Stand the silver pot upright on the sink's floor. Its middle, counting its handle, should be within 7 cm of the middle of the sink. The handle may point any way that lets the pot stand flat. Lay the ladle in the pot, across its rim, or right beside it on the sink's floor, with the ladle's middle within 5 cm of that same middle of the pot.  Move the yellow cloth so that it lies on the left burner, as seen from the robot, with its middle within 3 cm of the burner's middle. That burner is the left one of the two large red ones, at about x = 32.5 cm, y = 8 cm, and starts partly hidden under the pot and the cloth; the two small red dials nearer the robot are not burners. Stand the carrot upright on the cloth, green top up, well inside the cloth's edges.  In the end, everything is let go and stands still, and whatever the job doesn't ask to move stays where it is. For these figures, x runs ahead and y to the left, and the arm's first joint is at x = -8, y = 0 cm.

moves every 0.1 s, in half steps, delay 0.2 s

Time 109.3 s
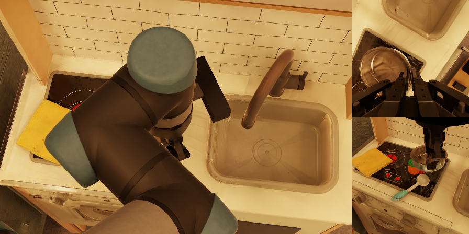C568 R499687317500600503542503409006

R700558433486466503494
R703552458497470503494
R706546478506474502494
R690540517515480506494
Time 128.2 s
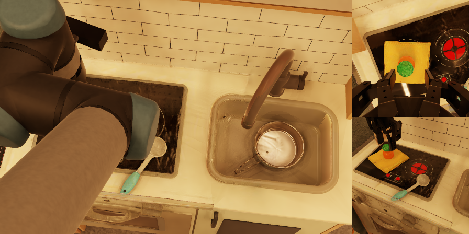C568 R456693336501600502592500460050

R647504407516528491500
R639518417513524494500
R626524425510520495500
R600522443508514496500
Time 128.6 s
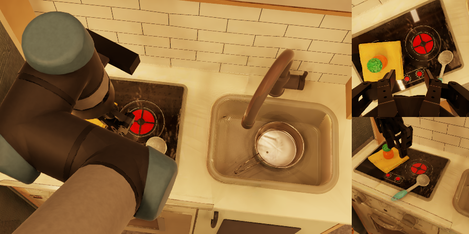C568 R471690327505600508586500450050

R576518456505510498500
R551510472505508498500
R530506483
R516502491
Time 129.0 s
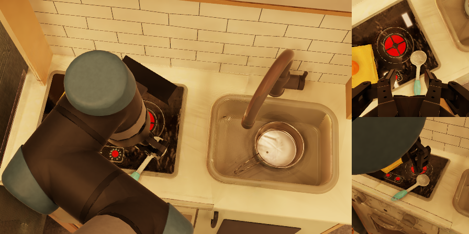C568 R484693319507599511583500444050

R510500497
R504498500
R504498500
hold
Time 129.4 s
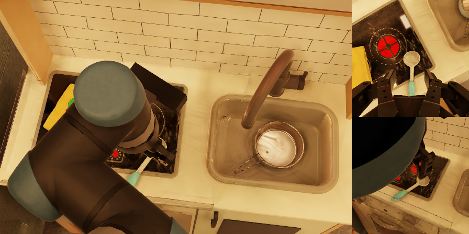C568 R487694317508599512582500442050

hold
hold
hold
hold
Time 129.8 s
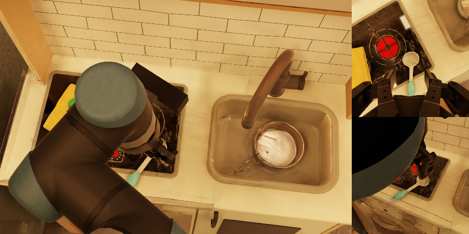C568 R487693317508599512582500442050

hold
R504518508503500497500
R509536516506500496500
R516564525509500493500
R520584533512502492500
R517584530509502493500
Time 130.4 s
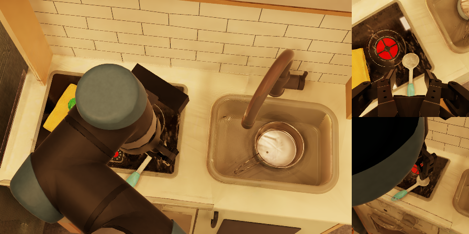C568 R488695318509599514582500442050

R512576524507502494500
R507554515
R504536508
R501520503500500500460
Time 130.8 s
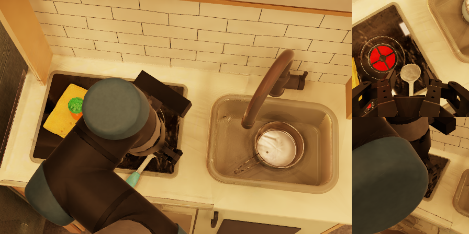C568 R490704322513598518581500442050

R500510500500500500460
R498504499500500500460
R498500499
R498498499500500500463
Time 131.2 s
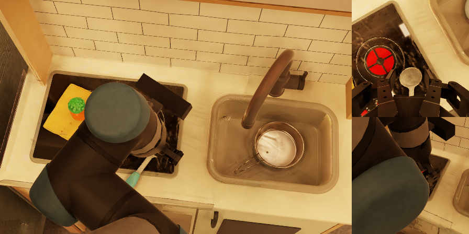C568 R491707323513597518581500441043

R498496499499500502465
R495484496499500502465
R494470493499500502465
R493464491
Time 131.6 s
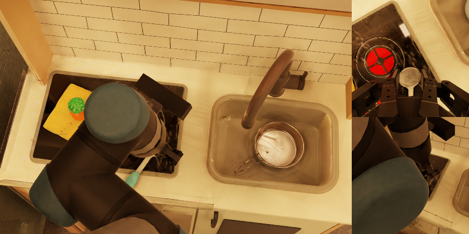C568 R491707323513597519581500441035

R492462486
R493470489
R495480492
R496488494
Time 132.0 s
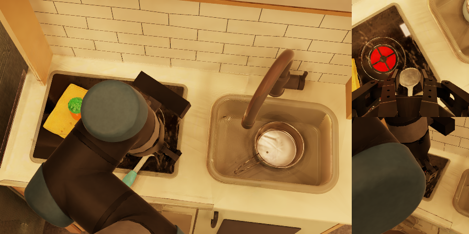C568 R490703322513597519581501441035

R499494497
hold
hold
hold
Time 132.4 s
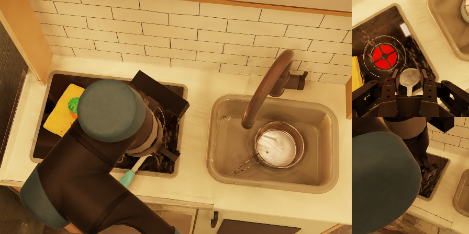C568 R489702321513597519581501441035

R513490488493502506490
R525480477490506511490
R565472462480512518490
R602468450472516524490
R641472441466518522490
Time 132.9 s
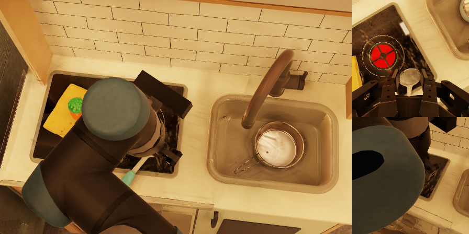C568 R491701320511598516580501441035

R669478435464520521490
R689486434469520514490
R700494433475520510490
R707504449485518505490
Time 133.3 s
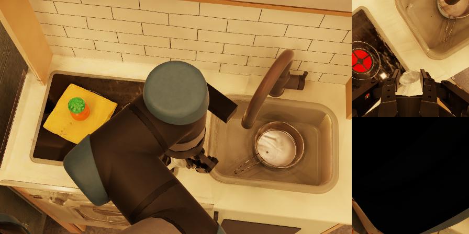C568 R505698314503600503576500435034

R710512463497514503490
R697520492506512500469
R682524516511508500471
R647526563510506502472
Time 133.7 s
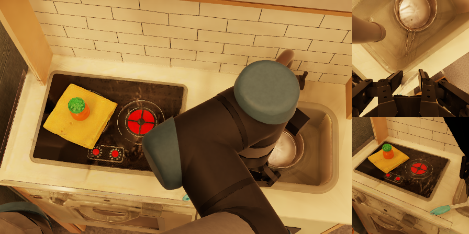C568 R529698308499600496571498429029

R618526601506504502472
R582528624499502504479
R556532638494500504485
R500500500500500500492
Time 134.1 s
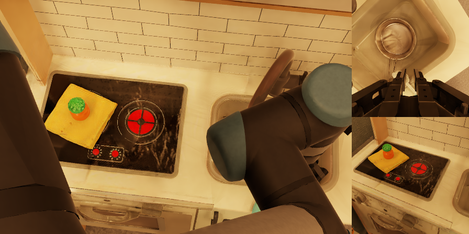C568 R548701313499600500569501427011

R500500500
R492494476
R497496486
R500496496
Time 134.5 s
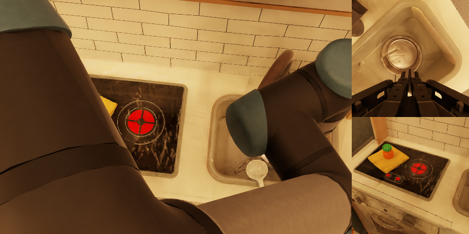C568 R551703320498600499569501427001

R501496498
R503496499
R502496501
hold
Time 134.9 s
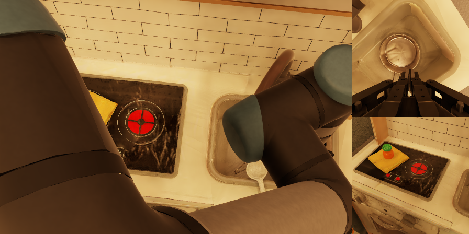C568 R551703319499600500569501427001

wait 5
R504496489501486503540
R506492477504474506540
R489480460509448510540
R471472447512426513540
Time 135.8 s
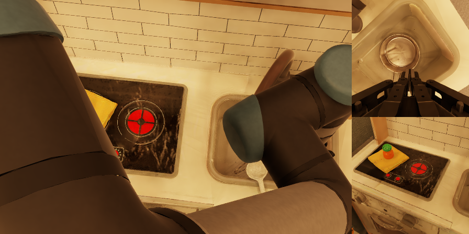C568 R551702319498600500570501428001

R439466445512418513536
R414464449510414512522
R415470460507428509509
R422476469505442508509
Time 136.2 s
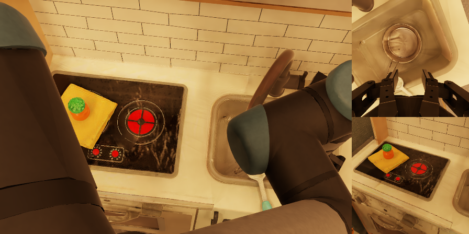C568 R549699313493600503586507449041

R444486479504462506500
R464492489503478503500
R479498492501488503500
R489500496
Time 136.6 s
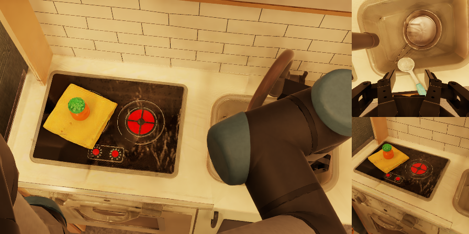C568 R540696309489599504596511473050

R492502497
R494502498
R496502499
hold
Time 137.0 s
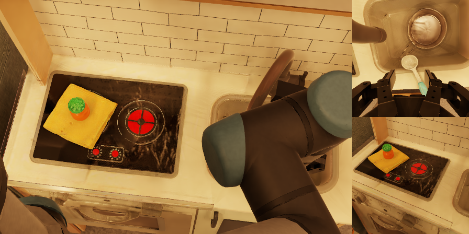C568 R538695309489599504596512476050

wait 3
R499520508503498499500
R501538515507494498500
R498564523509492499500
R497586526509490499500
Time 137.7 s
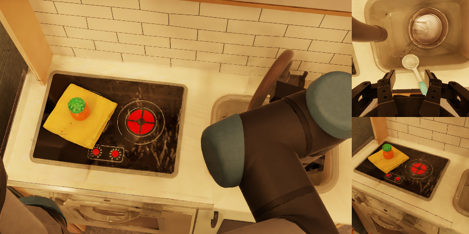C568 R538696309488599504597512477050

R495584524507492498500
R493576519504494500500
R493554512
R495536507
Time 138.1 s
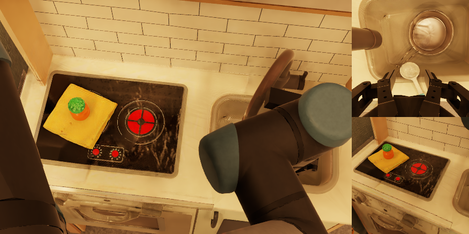C568 R538704311489599507597512480050

R496522505502498501460
R497512503502498501460
R499506504502498501460
hold
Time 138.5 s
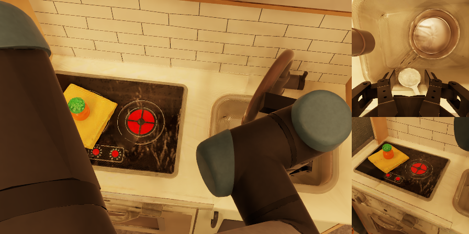C568 R537709312489599508597512481050

R499500502500500500463
R500500500500500500465
R502484501500500500465
R506468500500500500465
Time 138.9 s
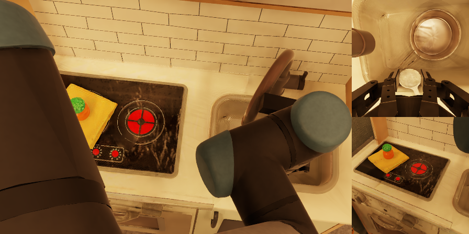C568 R537710313489599508598512482035

R510460502
R515454501
R515464501
R513472500
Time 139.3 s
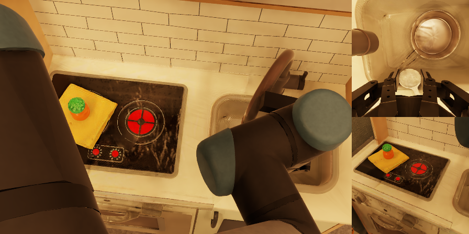C568 R537708312488599508598513482035

R511482500
R510486502
R508490501
R508492501
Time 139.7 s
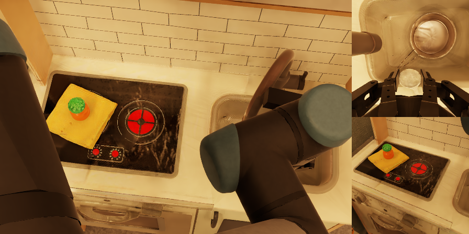C568 R538705313488599508598513482035

R506492500
R506494500
R504496501
hold
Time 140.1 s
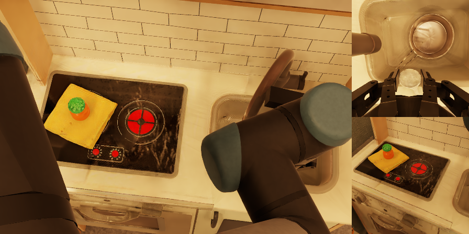C568 R538704313489599508598513482035

hold
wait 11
R515500499499514502490
R530496500497530503490
R555494508495562507490
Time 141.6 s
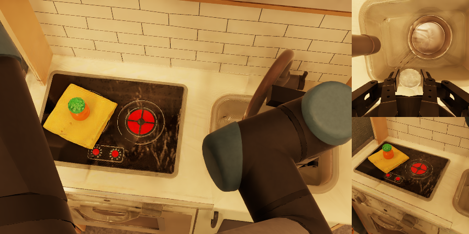C568 R539703313489599508598512482035

R576492513493590508490
R576494526488616508490
R570498536486636510490
R557504547484644509490
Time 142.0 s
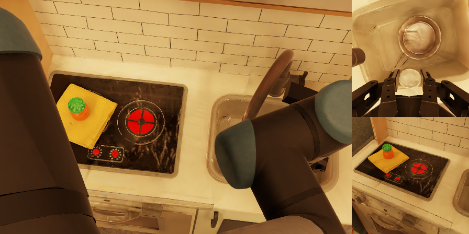C568 R544703314489599508591514461035

R546508555484648509490
R535512560485634507490
R528514564487620506490
R520532556493594508490
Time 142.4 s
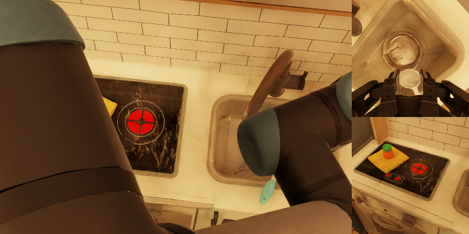C568 R551703319490599508554513417035

R514552548498572510490
R508570535504546512490
R505584525510528514490
R504578518510514512490
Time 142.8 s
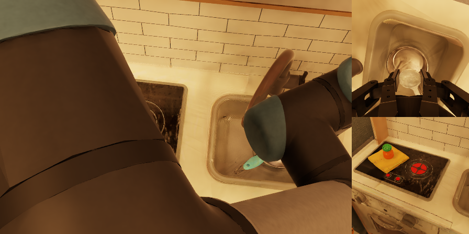C568 R553707325490599509514510402035

R504570512511508510490
R502552507508504507490
R501538503507502505490
R502526501
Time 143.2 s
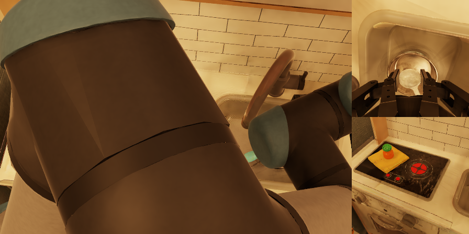C568 R554716328486598513505514401035

R501516498
R501510498501500503514
R501506498499500502510
R501504498499500502510
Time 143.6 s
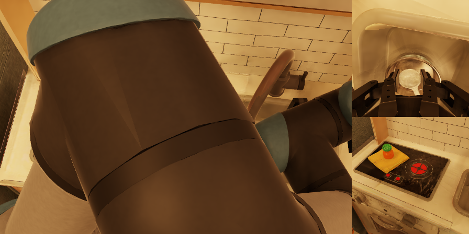C568 R554720329485598515505516401035

R501502498500500500510
R503502499500500500509
hold
hold
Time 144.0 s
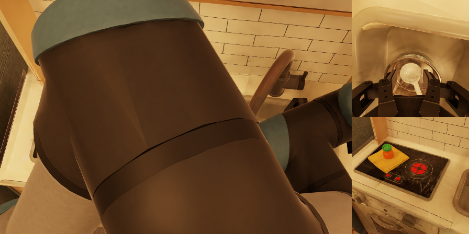C568 R553721328484598515505516401045

hold
hold
hold
hold
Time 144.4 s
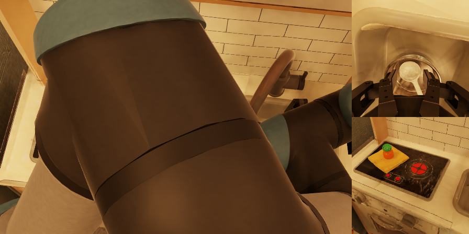C568 R554721328484598515505516401045

R503482499497500497500
R501468496495500496500
R503432491488500491500
R504402489484498486500
R504380472482490480527
R503366456480482478527
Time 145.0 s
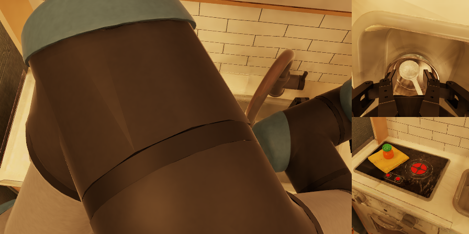C568 R554718328486598513505514401045

R499376444482474479527
R498390437484470479527
R495416445488474485514
R494438453492478488500
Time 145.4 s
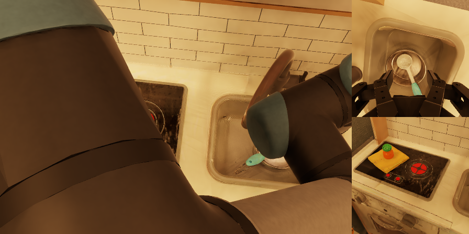C568 R555703323493600505511506401065

R493460467494484493500
R493476478497490497500
R494488487499494497500
R494494493
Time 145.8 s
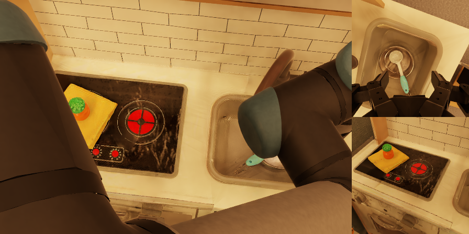C568 R555695318499600501521501402072

R493496495
R495498496
R494498498
hold
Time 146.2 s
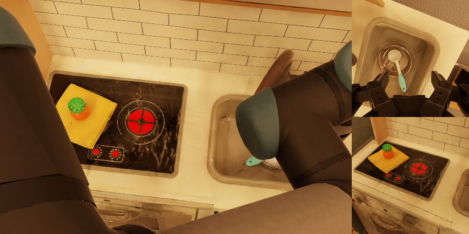C568 R555694317500600500523500403072

hold
hold
hold
hold
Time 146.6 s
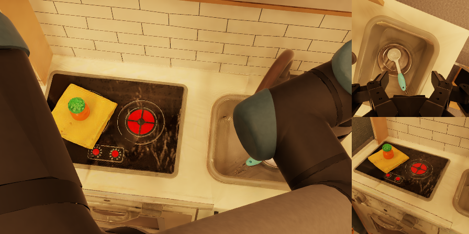C568 R554694316500600500523500403072

hold
hold
hold
hold
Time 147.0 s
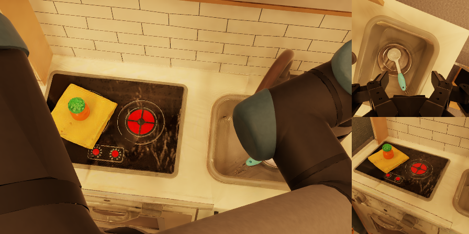C568 R554694316500600500523500403072

hold
hold
hold
hold
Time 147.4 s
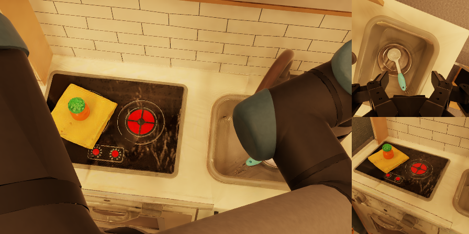C568 R554694316500600500523500403072

hold
hold
hold
hold
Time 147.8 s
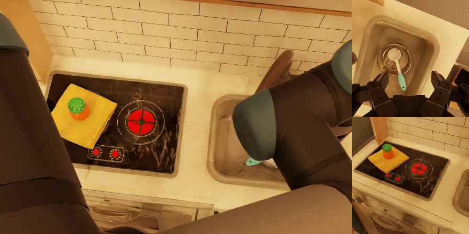C568 R554694316500600500523500403072

done
